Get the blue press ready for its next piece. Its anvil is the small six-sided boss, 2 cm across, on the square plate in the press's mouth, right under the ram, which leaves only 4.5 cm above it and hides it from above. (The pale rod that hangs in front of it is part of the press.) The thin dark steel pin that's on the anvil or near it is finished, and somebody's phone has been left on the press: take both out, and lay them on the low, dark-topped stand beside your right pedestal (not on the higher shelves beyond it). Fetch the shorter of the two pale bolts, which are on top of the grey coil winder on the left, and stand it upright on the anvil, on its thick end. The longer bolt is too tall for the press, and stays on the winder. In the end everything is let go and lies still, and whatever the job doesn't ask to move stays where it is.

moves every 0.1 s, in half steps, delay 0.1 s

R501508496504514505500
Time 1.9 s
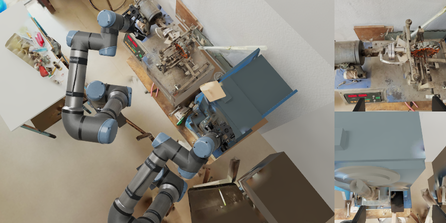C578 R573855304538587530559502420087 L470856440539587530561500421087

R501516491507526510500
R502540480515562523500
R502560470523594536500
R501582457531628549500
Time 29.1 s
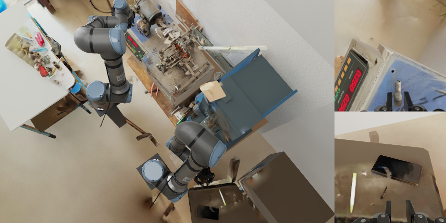C578 R570985236517563424402500478024 L446956503511599513538484591019

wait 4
L499500502
L499502502
L500508500
L500514500
L500514500
L501516498
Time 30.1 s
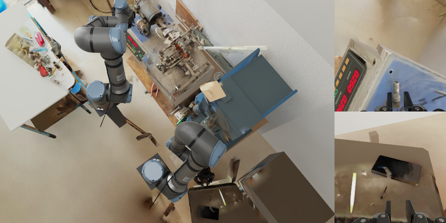C578 R569985236517563424402500478024 L446956503511598514538483591019

L502512497
L501510496
L501508496
L499506494
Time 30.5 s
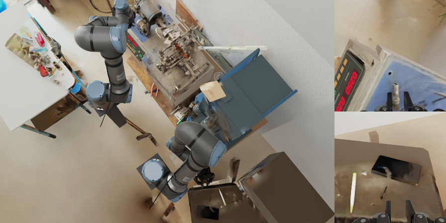C578 R569985236517563424402500478024 L446958504511598514538483591019

L499504494
L500504493
L500504493
L500504493
L500504493
L500504493
L500504493
L501502496
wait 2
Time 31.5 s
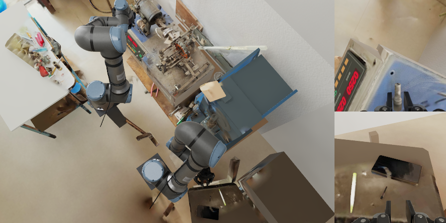C578 R569985236517563424402500478024 L446958503511598513538483591019

hold
hold
L499500502500500500481
L499500502500500500481
L499500502500500500481
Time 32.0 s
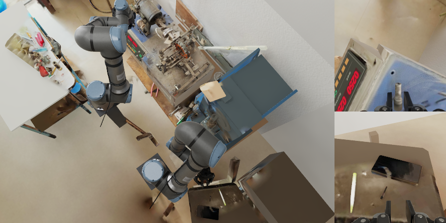C578 R569985236517563424402500478024 L446958503511599513538484591019

hold
L499500502500500500490
L499500502500500500490
R496502495503504500500 L496494499500500500490
R492502487503508500500 L494490498
R480504469507518500500 L479476485
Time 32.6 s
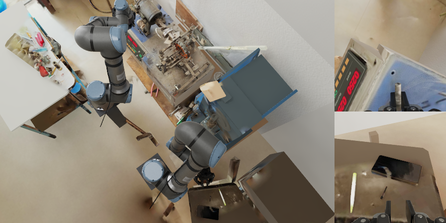C578 R569985236516563424402500479024 L446958503511599513538484591011

R472504453510526500500 L465462473503500500490
R461504438513536499500 L443450445504500498490
R453506428516542499500 L425444422507502497490
R447506423517548497500 L420448392507510505490
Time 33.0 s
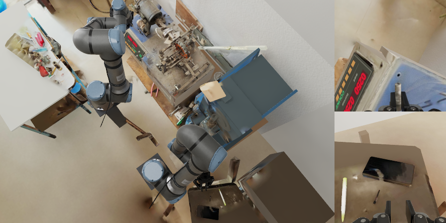C578 R567986231509566425401501488024 L442954500511598514538483591011

R442506422518550495500 L420454367504518512490
R443506428518548495500 L439470337501534530490
R444504434518546495500 L456486312495548545490
R452504447515538496500 L480498292496564561490
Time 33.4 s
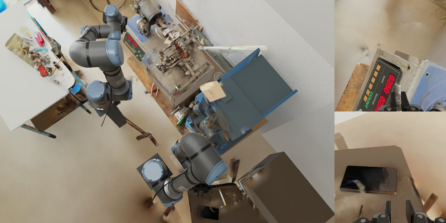C578 R560987222495571430400502508024 L433949485507599515545483588011

R461502458512530496500 L497508282495578573490
R474502472507520497500 L520508281505590579490
R484500484504512498500 L536506286514600584490
R491500491503508500500 L568496300531608578490
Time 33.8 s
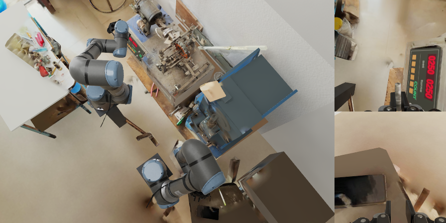C578 R555987216487575435402503522024 L432949460484597515572501570011

R496500495 L592488315545614571490
L622476334557612550490
L646468349563610532490
L663462356561602511490
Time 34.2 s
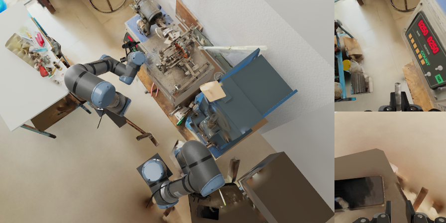C578 R555987216486575436403503525024 L446948435469583546594520527011

L675458359556596493490
L679460357548588480490
L680462353540582472490
L675468347531576466490
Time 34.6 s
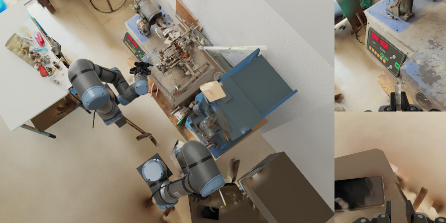C578 R554987216486575436403502525024 L464944421491571570599516496011

L672472340524572463490
L667478334518570461490
L667480329513568458490
L660488322509566460490
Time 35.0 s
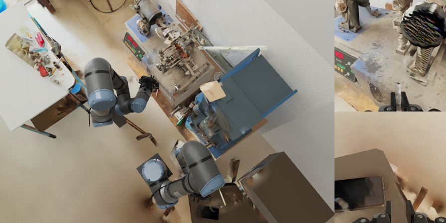C578 R554987216485575436403502525024 L488940400528561574593503463011

L655494318506564460490
L647504313505564462490
L643512307502564462490
L637522306504564463490
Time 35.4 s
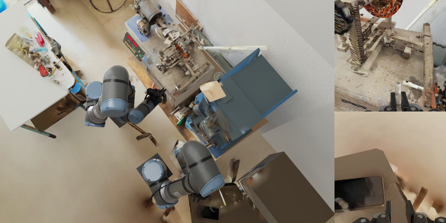C578 R555987216486575436403502525024 L504940382552553566581491443010

L634528303503564465490
L633538305507564466490
L630546305511566466490
L633560315521566463490
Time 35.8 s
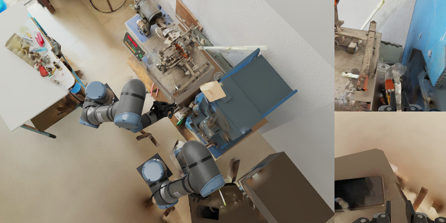C578 R555987216486575436403502525024 L521943359575543550561482423010

L636570324528566461490
L636580349539562459490
L634586372547558457490
L612576408547546462490
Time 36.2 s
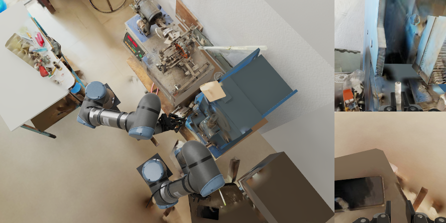C578 R555987216486575436403503525024 L540953336593524528532485406010

L591564434543534467490
L558544463532522476490
L537526479520512485490
L520514489511506491490
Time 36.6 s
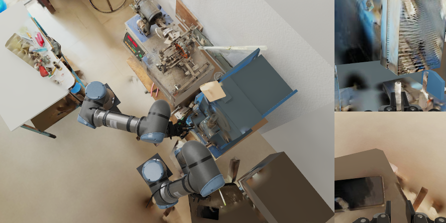C578 R555987216486575436403503525024 L550959329598509518518497402010

L511506495505502496490
L505502496
hold
hold
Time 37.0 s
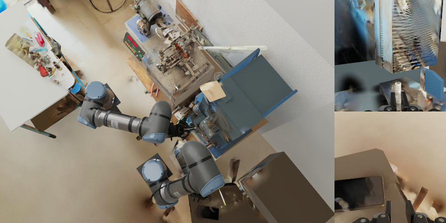C578 R555987216486575436403503525024 L551961328598506517517500401010

hold
L507498500
L514498500
L532498503
L549498507
L564496511
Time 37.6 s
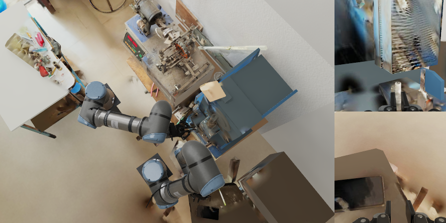C578 R555987216486575436403503525024 L553961328598506517517500401010

L572496512
L574494513
L572494512
L562496509
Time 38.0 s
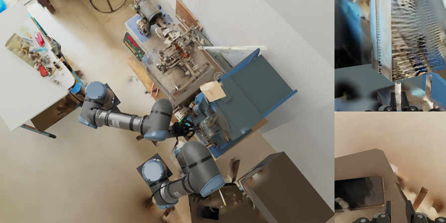C578 R555987216486575436403503525024 L561961329598506517517500401010

L553496508
L540498506
L528500505
L519502504
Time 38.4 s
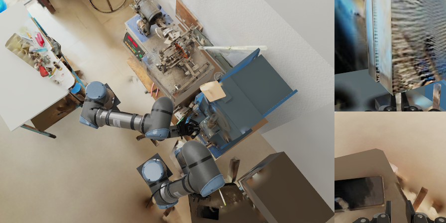C578 R555987216486575436403503525024 L567961330598506517517500401010

L512502504
L506504502
L503502502
hold
